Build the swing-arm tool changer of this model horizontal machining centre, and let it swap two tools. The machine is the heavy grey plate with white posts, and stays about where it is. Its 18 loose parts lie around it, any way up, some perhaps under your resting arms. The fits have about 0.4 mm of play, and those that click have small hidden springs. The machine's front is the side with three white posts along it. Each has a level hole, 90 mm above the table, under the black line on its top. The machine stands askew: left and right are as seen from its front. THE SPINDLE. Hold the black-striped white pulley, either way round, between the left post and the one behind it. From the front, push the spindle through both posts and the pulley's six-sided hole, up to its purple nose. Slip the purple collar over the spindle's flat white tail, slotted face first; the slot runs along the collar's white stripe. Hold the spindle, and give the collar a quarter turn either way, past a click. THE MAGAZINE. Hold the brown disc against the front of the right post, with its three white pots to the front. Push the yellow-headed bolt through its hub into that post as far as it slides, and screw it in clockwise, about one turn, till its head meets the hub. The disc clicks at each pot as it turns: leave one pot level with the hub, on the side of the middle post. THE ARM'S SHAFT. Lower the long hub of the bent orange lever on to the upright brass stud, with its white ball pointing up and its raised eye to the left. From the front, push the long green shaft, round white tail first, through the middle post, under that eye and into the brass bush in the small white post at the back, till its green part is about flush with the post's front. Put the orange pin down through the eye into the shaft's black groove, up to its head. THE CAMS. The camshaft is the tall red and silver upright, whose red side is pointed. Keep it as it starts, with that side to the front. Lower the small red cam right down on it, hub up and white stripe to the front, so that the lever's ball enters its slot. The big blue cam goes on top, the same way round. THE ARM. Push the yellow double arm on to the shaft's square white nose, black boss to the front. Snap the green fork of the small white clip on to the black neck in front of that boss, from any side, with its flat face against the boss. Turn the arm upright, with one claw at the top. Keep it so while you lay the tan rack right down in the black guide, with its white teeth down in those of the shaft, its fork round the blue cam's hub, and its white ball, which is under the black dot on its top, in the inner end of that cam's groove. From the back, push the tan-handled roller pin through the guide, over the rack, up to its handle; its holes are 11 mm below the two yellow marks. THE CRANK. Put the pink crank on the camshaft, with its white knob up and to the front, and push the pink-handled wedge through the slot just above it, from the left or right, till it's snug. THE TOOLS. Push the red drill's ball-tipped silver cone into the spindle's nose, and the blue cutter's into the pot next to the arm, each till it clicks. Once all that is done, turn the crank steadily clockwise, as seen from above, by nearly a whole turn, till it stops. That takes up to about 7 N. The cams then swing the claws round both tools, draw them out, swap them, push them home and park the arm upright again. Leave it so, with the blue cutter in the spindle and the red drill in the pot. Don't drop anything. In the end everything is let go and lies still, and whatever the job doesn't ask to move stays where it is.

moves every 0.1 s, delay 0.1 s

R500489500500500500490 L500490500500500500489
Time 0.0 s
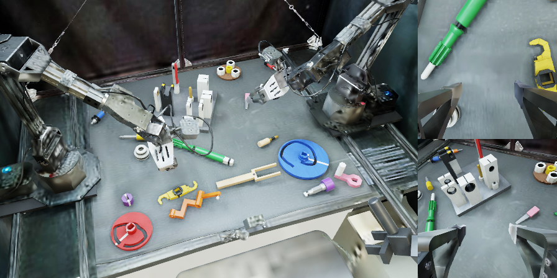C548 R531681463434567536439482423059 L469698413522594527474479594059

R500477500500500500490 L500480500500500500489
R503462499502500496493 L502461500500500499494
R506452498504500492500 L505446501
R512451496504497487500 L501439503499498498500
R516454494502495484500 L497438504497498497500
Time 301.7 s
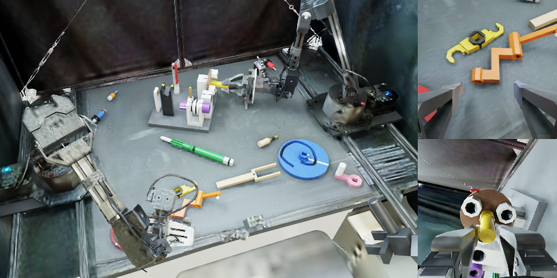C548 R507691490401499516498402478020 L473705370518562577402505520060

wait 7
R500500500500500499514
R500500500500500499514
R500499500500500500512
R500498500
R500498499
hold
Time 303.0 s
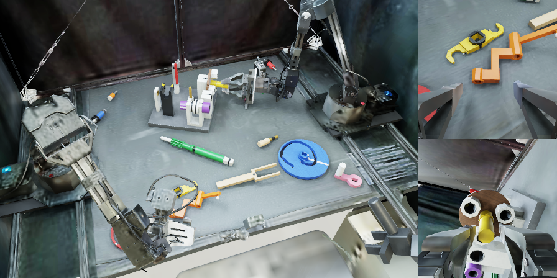C548 R507692490401499516498402479032 L473705370518562577402505520060

hold
R500499500521499497500
R500499499541499494500
R500499500553500492500
R500497500555500492500
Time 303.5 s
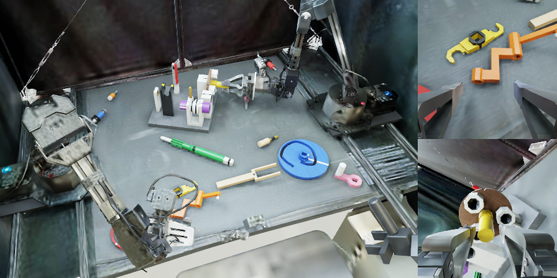C548 R507692490401499515491419441032 L473705370518562577402505520060

R500497500555500492500
R500497498555499492500
R500498497555499492500
R500498496555499492500
R500497496555499492500
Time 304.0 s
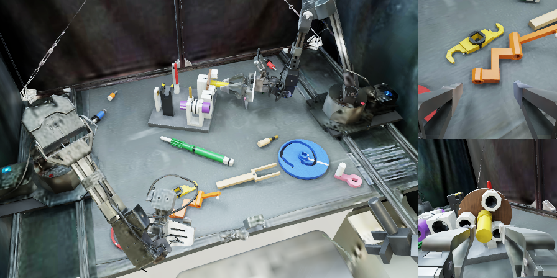C548 R507693491401500515484497401032 L473705370518562577402505520060

R501497496555499492500
R501497497534499495500
R501497497513499498500
R500497497
R501498497
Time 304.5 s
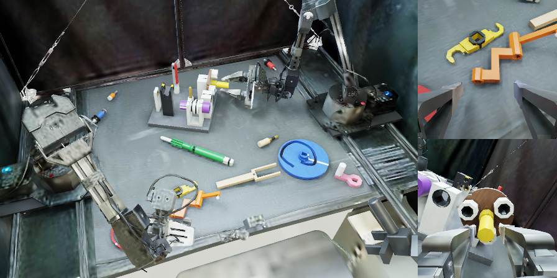C548 R507692491401501515487544411032 L473705370518562577402505520060

R501498497
R501498497
R501498497
R501498497
R501498497
R500498497
R500499498
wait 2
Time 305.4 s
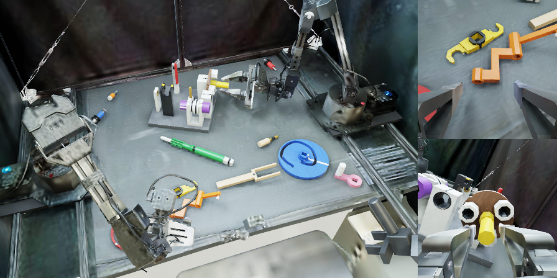C548 R507692491401500515487544411032 L473705370518562577402505520060

R501501499500500499468
R501501499500500499468
R501501500500500499480
R501501499500499500481
R501501499500500500481
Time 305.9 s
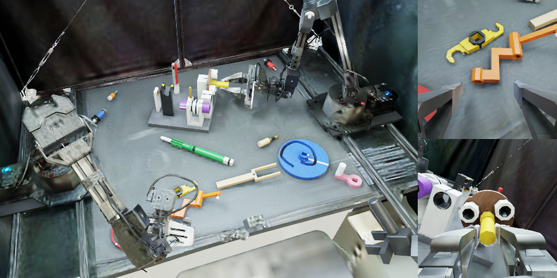C548 R507692491401501515487544411020 L473705370518562577402505520060

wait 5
R498501500
R496501500483499502490
R495501501466500505490
R494501501456500506490
R493501501454499506490
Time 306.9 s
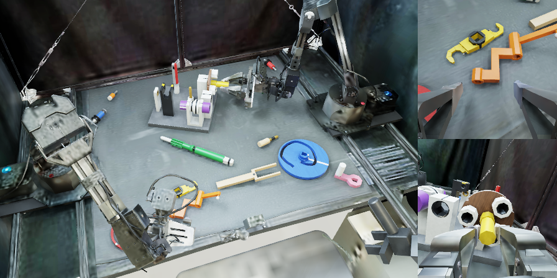C548 R507692490401500515485511402020 L473705370518562577402505520060

R494501501454499506490
R494501501454500507490
R495501501454500507490
R496501501454500507490
R496501501454500507490
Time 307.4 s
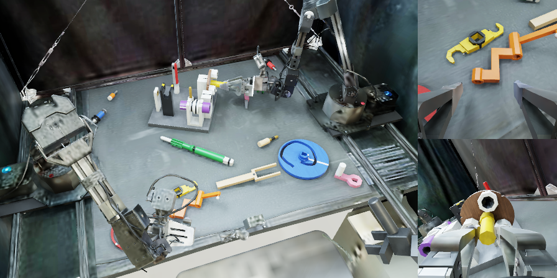C548 R507691490401499515488440421020 L473705370518562577402505520060

R496501501455499507490
R496501501455499507490
R495501501455499506490
R495501501472500504490
R495501501489500501490
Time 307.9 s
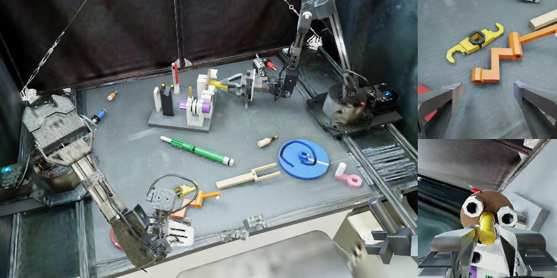C548 R506691491401499516497403477020 L473705370518562577402505520060

R495501501
R496501501
R500500500
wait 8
R500500500
R501500500
R501499500500500500514
R501499500500500500513
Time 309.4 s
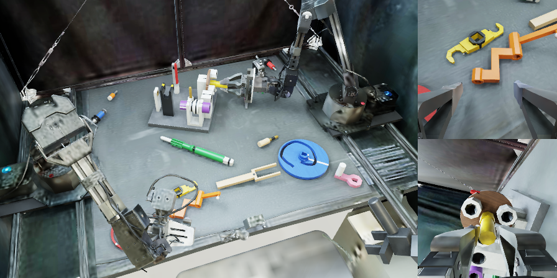C548 R506691491401499516498402478021 L473705370518562577402505520060

R501499500500500500511
hold
hold
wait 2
R500500501520500497500
R500500501541500494500
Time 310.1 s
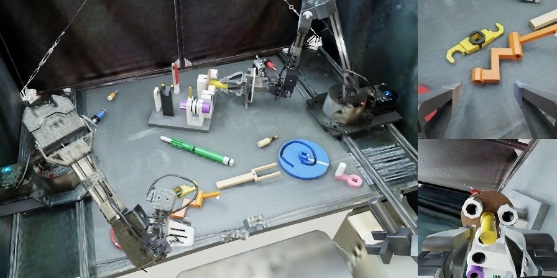C548 R506691490401499516497404472032 L473705370518562577402505520060

R500500500553500492500
R500500501555500492500
R500500500555500492500
R500501500555500491500
R499500500555500491500
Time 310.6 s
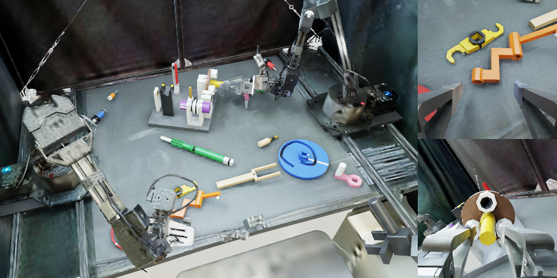C548 R506691490401499515487462409032 L473705370518562577402505520060

R500501500555500491500
R500500500555500492500
R500500500555500492500
R500501500534500495500
R500501500513500498500
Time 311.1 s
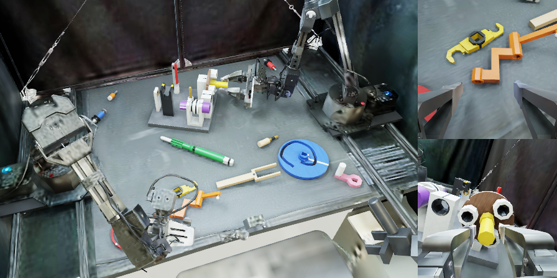C548 R506691490401501514487543411032 L473705370518562577402505520060

hold
hold
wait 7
R500502501
hold
hold
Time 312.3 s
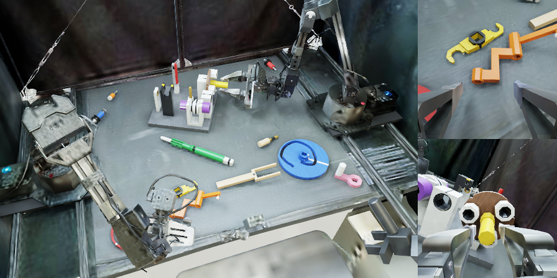C548 R506691490401501514487544411032 L473705370518562577402505520060

hold
R500499501500500500469
R500499501500500500469
R500500500500500500481
R500500500500500500481
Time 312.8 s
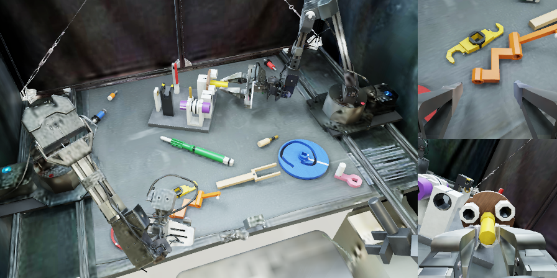C548 R507691490401501514487544411020 L473705370518562577402505520060

R500500500500500500481
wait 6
R499500500
R497500501
R495500501483500502490
R495500501466500505490
R493500501456500506490
R494499500454500507490
R495499500454500507490
R496499500454500507490
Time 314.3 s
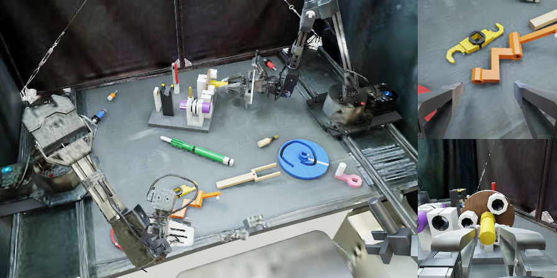C548 R506691490401501515486474405020 L473705370518562577402505520060

R496499500454500507490
R496499500455500507490
R497500500455500507490
R497500500455500508490
R500500500500500500490
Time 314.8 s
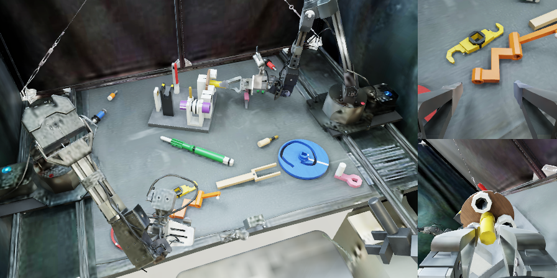C548 R506691491401499516491420441021 L473705370518562577402505520060

R500500500500500500490
hold
R499500500494500501490
hold
hold
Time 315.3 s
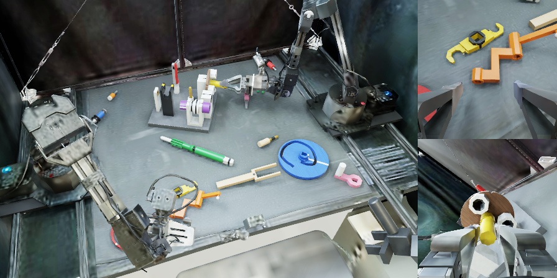C548 R506691491401499516491420440020 L473705370518562577402505520060

hold
R498500500
R497500501
R498500501499500500514
R498500501499500500514
R498500500500500500512
R498499500
R498499500
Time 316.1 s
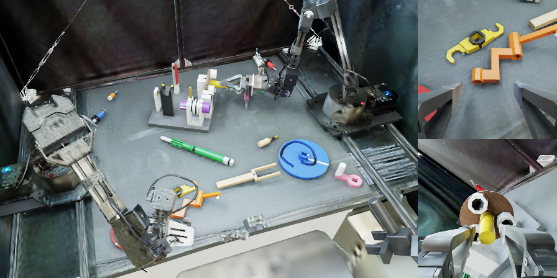C548 R506691491401500516491419441033 L473705370518562577402505520060

R498499500
R498499500
R498499501
R498499501
R498499500
R498499500
R502499500
R506498500
R510498498
R514498498
R516497498
R517496498
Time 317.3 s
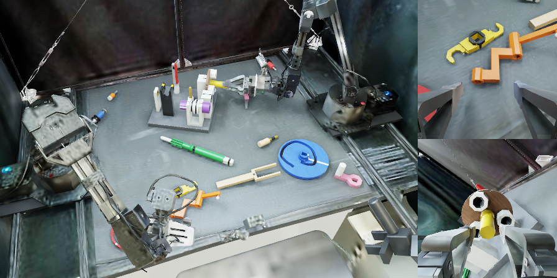C548 R510691490401500515491419442033 L473705370518562577402505520060

R516495499
R516496499
R515488496505499496500
R514480493509498492500
R515475490512498490500
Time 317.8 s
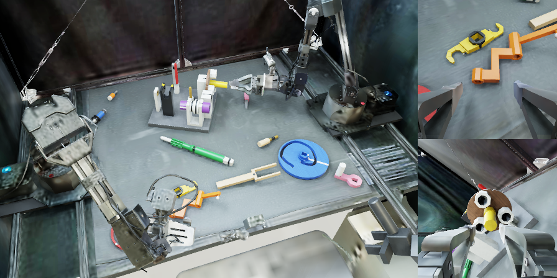C548 R516687488401503515489422438033 L473705370518562577402505520060

R515477488512497489500
R515478487512496490500
R516479487512496490500
R516480487512496491500
R515480486512495492500
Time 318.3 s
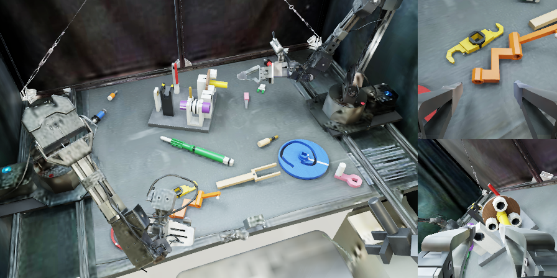C548 R523675483402515512482437424033 L473705370518562577402505520060

R515480486511495492500
R514481487511495492500
R514480486510494492500
R512479486510493493500
R510475487511493493500
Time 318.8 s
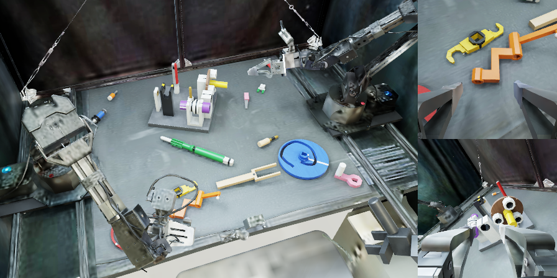C548 R530668479403524508481450416033 L473705370518562577402505520060

R510473487511493493500
R510472487510492492500
R509471487510492492500
R510471488509491491500
R510471487508490489500
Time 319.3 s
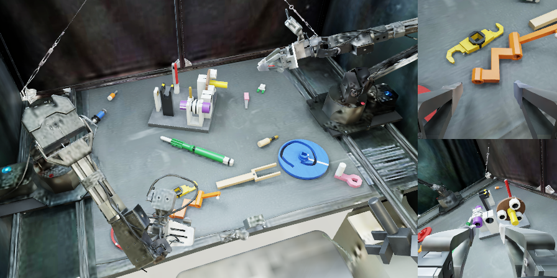C548 R536659474407535504484468407033 L473705370518562577402505520060

R511470486505490487500
R512469486505490487500
R512470488507490486500
R512470488508490485500
R512471488508489484500
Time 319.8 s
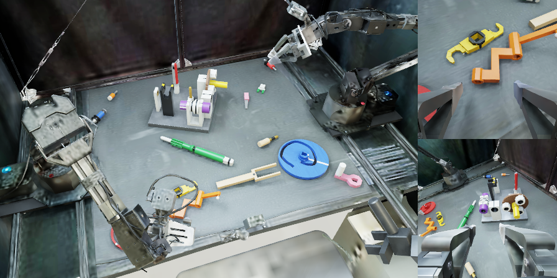C548 R544648468418556494494480402033 L473705370518562577402505520060

R511474487509488483500
R510476488508487483500
R510476488508487483500
R510476490507487483500
R510476489507487482500
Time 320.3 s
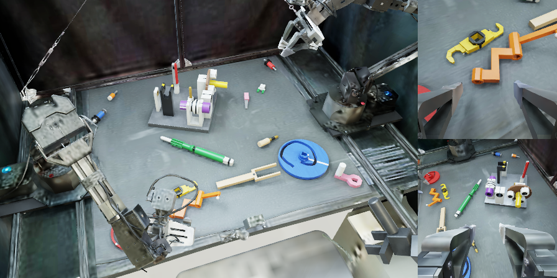C548 R550640464435575489507491401033 L473705370518562577402505520060

R509477490506487482500
R509478489506486483500
R507480490505488485500
R506482491504489488500
R503486493503492491500
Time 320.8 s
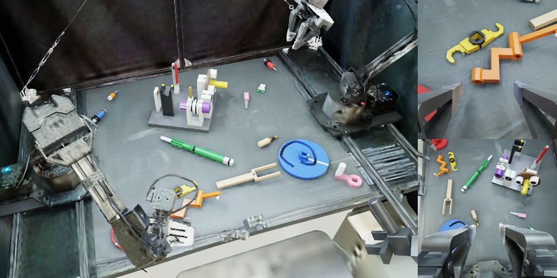C548 R555632460457589486522496403033 L473705370518562577402505520060

R502489495503494494500
R500492495502495496500
R499493496501496497500
R498494497501497498500
R498495498
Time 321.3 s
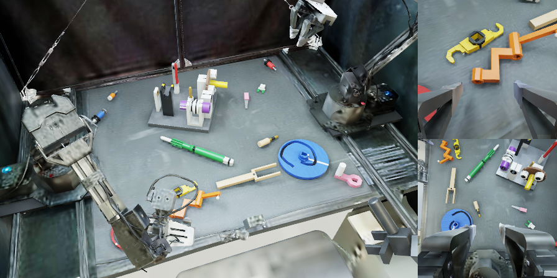C548 R556630460464592486527496404033 L473705370518562577402505520060

R497495498
R497495498
R497496498
R497496498
R497496498
R497496498
R497496498
R497496498
R497496498
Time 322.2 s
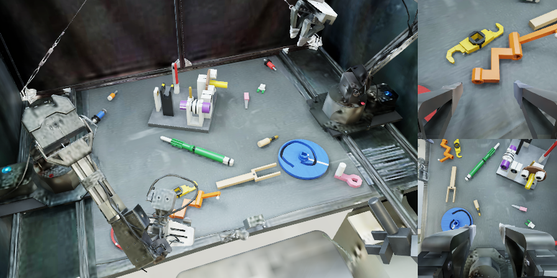C548 R556630459465593486527496404033 L473705370518562577402505520060

R497497498
R498498499
hold
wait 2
L500505503
L501508507
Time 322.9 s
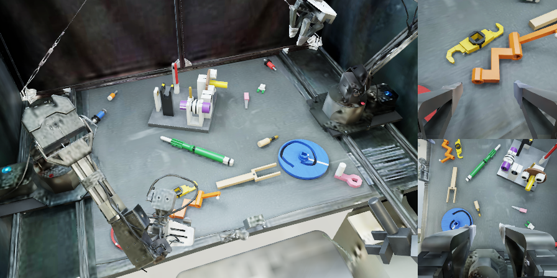C548 R555629459465593486528497404033 L473706369519562576402505520060

L501511510
L500512512
L500511513
L501509512
L500508510
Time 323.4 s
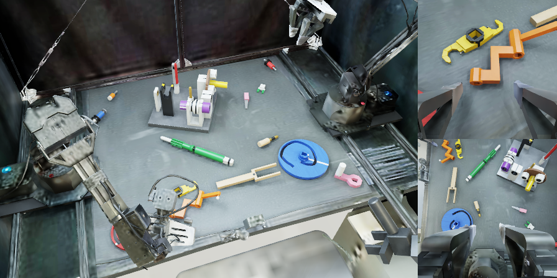C548 R555629459465593486529497404033 L473709372520562576402505521060

L500507510
L500507510
L500506509
L500505508
L499505508
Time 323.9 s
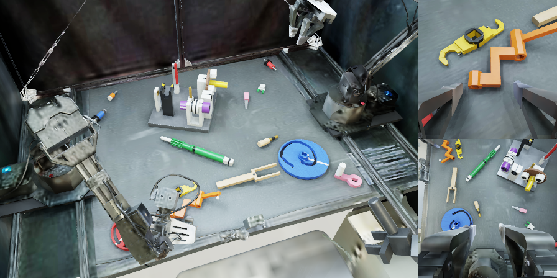C548 R555629459465593486529497404033 L474711373520562576402505521060

L499504507
L499503506
L499503506
L499503506
L499503506
L499503505
L498503505
L499502504
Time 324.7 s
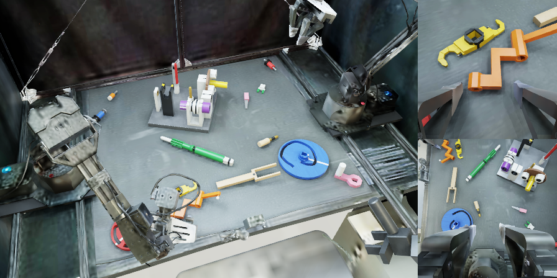C548 R555629459465593486529497404033 L474711374519562576402505521060

L499502503
L499502503
L499502503
L499501503
L499502503
L499501503
L499501503
L500501502
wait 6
L499500500499500499460
L499500500499500499460
L500500500500500500460
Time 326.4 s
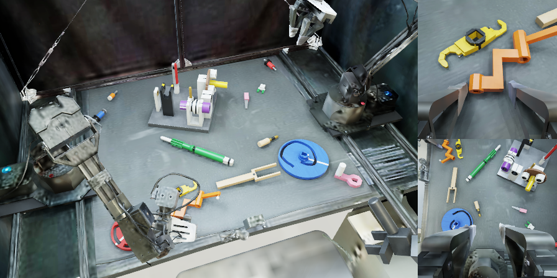C548 R555629459465593486529497404033 L474712375519562576402505520040

L501499499500500500461
L500499500500500500461
L500498500500500500461
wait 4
L500493500
L500487500
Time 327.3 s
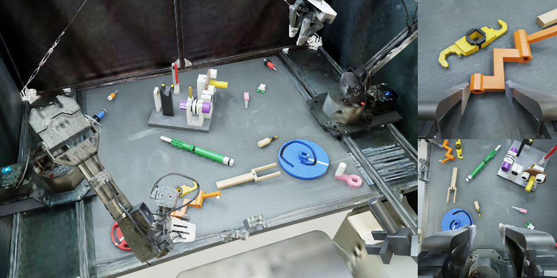C548 R555629459465593486529497404033 L473712375518561577402505520040

L501476499
L502466498
L502468498
L503473497
L503481497
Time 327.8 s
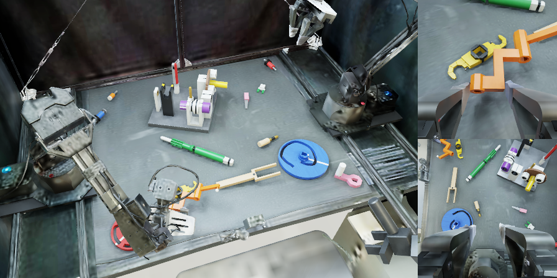C548 R555629459465593486529497404033 L473702376518561578402503519040

L503484497
L503488496
L504490497
L504492496
L504493496
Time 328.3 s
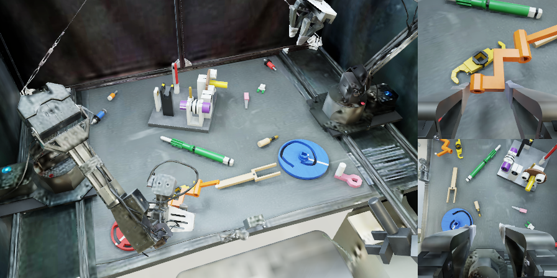C548 R555629459465593486529497404033 L473700376517561578402503519040

L504494497
L503494497
L503494497
L503494497
L503495497
L503495497
L503496498
L503496498
L503496498
L503496498
L503496498
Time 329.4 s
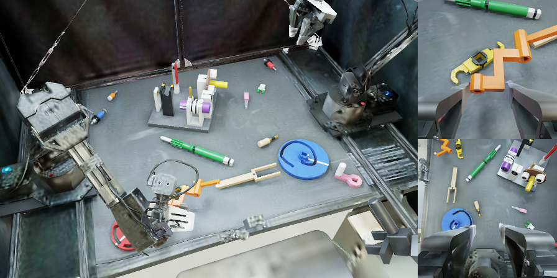C548 R555629459465593486529497404033 L473699376518561577402504519040

L501497498
L501498498
hold
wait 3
L500489499
L500477500
